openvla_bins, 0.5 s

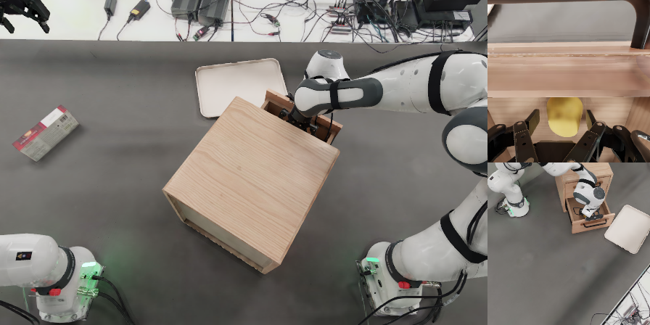R 175 -87 1080, -20 62 76, 85 50 -19, 74. Camera 1044, 2 -39 -92

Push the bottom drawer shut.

151 80 61 114 120 131 209
